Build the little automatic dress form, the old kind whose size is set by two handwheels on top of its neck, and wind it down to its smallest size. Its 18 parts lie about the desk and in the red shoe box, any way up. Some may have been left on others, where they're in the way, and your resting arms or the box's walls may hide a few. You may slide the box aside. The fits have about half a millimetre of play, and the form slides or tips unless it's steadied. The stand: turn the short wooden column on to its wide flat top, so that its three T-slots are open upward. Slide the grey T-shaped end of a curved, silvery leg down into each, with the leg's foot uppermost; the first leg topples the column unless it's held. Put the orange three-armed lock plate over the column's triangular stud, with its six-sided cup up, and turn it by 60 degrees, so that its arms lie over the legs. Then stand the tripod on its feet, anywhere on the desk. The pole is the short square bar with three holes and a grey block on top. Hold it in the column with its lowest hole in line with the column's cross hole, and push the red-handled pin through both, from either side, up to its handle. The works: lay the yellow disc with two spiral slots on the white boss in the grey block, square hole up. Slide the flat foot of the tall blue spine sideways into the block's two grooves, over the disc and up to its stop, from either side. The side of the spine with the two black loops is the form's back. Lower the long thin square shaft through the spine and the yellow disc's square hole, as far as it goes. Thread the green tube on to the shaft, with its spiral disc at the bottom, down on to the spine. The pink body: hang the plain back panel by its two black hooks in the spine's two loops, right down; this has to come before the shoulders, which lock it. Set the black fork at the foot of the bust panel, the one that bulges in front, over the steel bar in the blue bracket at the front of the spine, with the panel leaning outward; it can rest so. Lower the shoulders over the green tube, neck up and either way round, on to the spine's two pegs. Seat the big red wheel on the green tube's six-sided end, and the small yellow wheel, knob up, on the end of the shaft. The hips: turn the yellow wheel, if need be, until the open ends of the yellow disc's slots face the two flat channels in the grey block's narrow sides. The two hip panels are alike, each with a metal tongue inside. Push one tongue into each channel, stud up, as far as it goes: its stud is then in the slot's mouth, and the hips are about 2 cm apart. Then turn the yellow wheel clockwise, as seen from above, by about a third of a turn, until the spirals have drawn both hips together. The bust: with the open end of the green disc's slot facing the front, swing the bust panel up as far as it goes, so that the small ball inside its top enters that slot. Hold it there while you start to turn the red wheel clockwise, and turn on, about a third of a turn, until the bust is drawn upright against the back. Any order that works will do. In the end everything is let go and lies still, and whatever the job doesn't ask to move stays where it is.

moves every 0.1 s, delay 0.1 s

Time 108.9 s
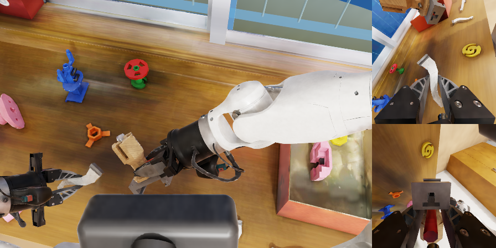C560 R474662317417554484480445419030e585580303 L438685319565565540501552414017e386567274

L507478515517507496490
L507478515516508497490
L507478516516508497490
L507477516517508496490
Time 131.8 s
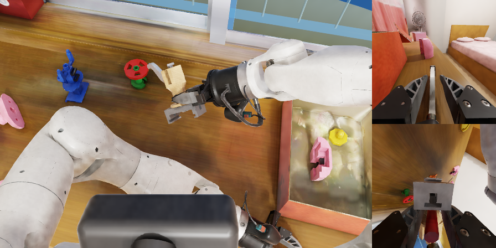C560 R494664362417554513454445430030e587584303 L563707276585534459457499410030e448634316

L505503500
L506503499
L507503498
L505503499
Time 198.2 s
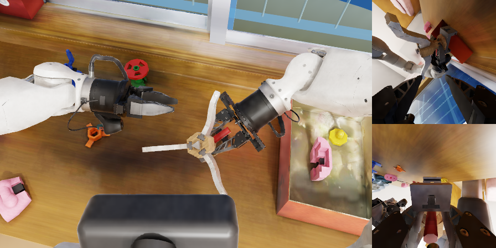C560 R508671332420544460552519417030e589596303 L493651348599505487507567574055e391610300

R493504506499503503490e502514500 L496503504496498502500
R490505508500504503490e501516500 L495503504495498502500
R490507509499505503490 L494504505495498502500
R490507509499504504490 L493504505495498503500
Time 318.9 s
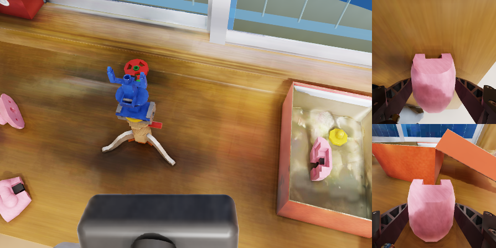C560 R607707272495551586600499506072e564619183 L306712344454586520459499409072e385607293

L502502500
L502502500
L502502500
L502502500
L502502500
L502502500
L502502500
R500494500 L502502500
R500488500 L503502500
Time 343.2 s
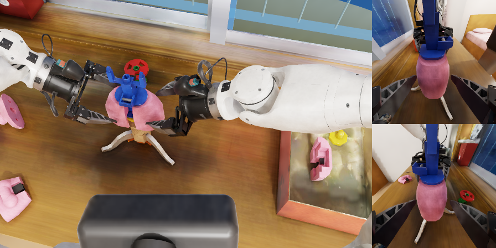C560 R481670355417551521523498597076e588592305 L459672359585550482478502403082e397594305

R514496496500500497485 L490494503
R514496496499500496500 L490495503
R514495497499499496500 L491495503
R514495497500499497500 L491494503
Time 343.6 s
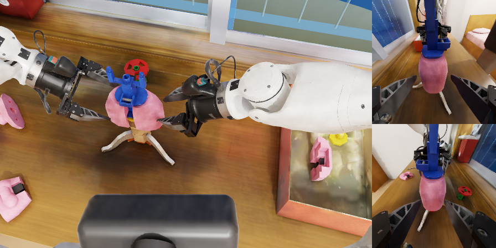C560 R487669354419556520523498597055e591590301 L456670360585550482478502403082e396594305

R510497499 L493496502
R509499498500500497500 L496498502
R512499496499500495500
R515498496499500494500
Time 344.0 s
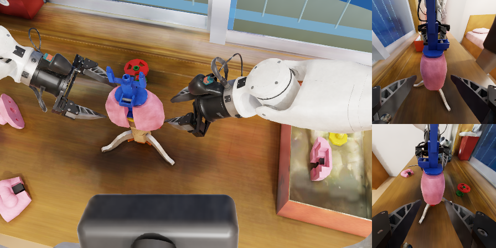C560 R491668352422560519522498597055e593588299 L454669361585550482478502402082e396594304

R515498497500500495500
R514498497500499495500
R514499496499499494500
R512498498500500495500
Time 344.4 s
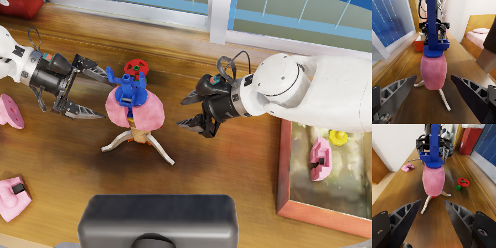C560 R497668351427566517522498598055e595585296 L454669361585550482478502402082e396594304

R512499497500500496500
R514500496500500495500
R515500497499500495500
R514499496499499495500
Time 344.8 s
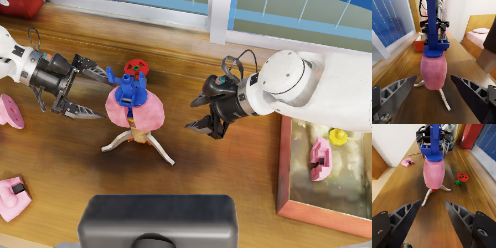C560 R502668349432571517522498598055e596582293 L454669361585550482478503402082e396594304

R514500497500499494500
R514499497500500494500
R512499497500500496500
R512500497500500496500
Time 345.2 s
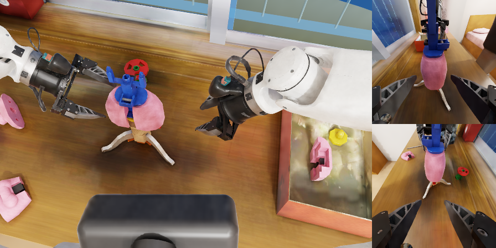C560 R508668348438577515521497598055e597580291 L454669361585550482478503402082e396594304

R514501496499500495500
R514500496499499495500
R514500497499499494500
R514501497500500494500
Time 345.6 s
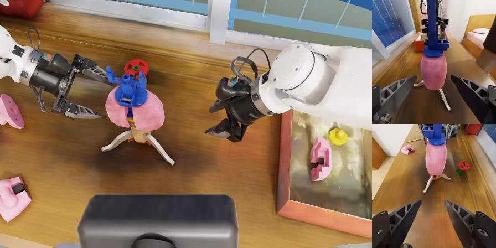C560 R514669346443581513520498598055e598579288 L454669361585550482478503402082e396594304

R514501497500500495500
R512500497499500496500
R513500497499500495500
R514501497500499495500
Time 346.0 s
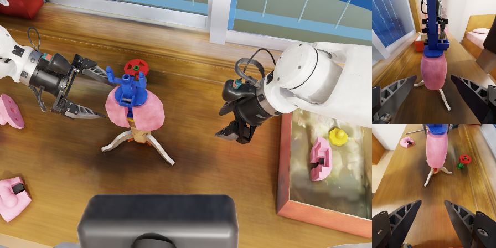C560 R519670344450586512520498598055e599577287 L454669361585550482478503402082e396594304

R514502497500499495500
R514502497499500494500
R514501496499500494500
R514501496500499495500
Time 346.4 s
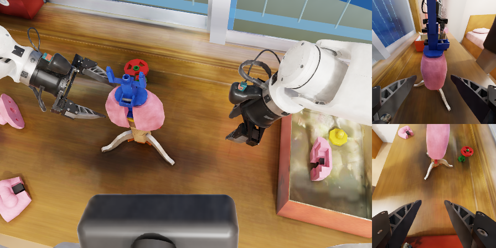C560 R525670343457589511519498598055e599575285 L454669361585550482478503402082e396594304

R512501497500499496500
R513501497499500495500
R514502497499500495500
R514502497500499495500
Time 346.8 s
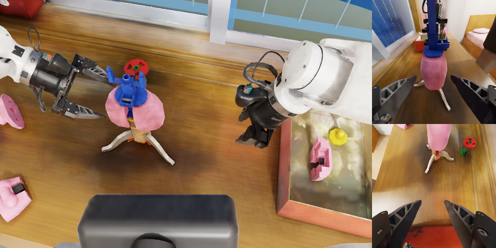C560 R530671341463592509519498598055e599574284 L454669361585550482478503402082e396594304

R514503496499499494500
R514502496499500494500
R514502497500500494500
R512502497500499495500
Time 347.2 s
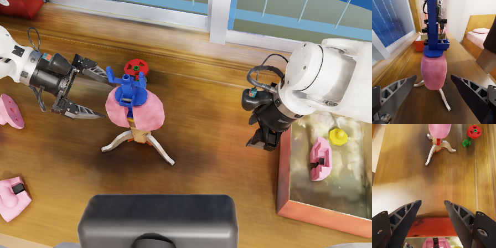C560 R536672340470595508518498598055e599572283 L454669361585550482478503402082e396594304

R512502496499499495500
R514503496499500495500
R514503496499500495500
R514503496499499495500
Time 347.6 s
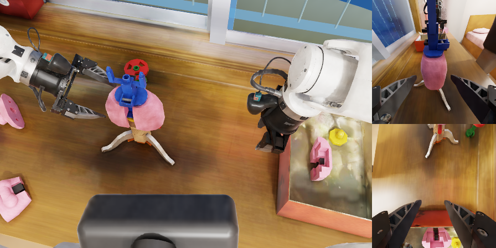C560 R542674338477597506518498598055e598571282 L454669361585550482478503402082e396594304

R514503497500499494500
R514503496499500494500
R512503497499499495500
R513503497500499495500
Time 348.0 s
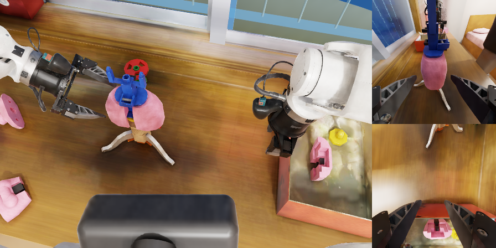C560 R547675336485599504517499599055e598570282 L454669361585550482478503402082e396594304

R514503497500500495500
R514504496499500495500
R514504497499499494500
R514503497499499494500
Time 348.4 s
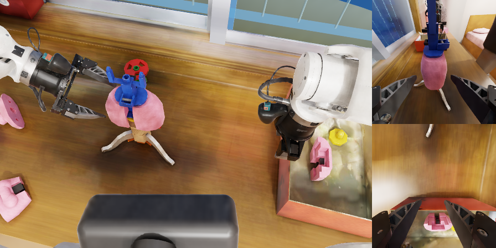C560 R553677335492600503517499599055e597569282 L454669361585550482478503402082e396594304

R514503497499500495500
R514504497500500495500
R514504497500499494500
R514504496499499494500
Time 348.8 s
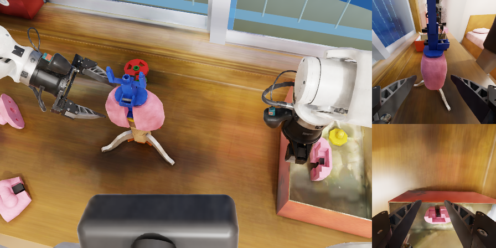C560 R558678333499600501516499599055e596567282 L454669361585550482478503402082e396594304

R514504497499500495500
R514504497499500495500
R514504497499499495500
R514505496499499495500
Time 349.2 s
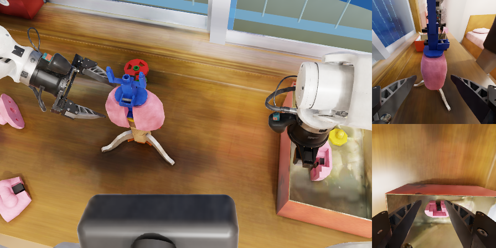C560 R564680332507600500516499599055e595566283 L454669361585550482478503402082e396594304

R513505496499500495500
R509503498500500496500
R507503498500499497500
R508504498499499497500e493495504
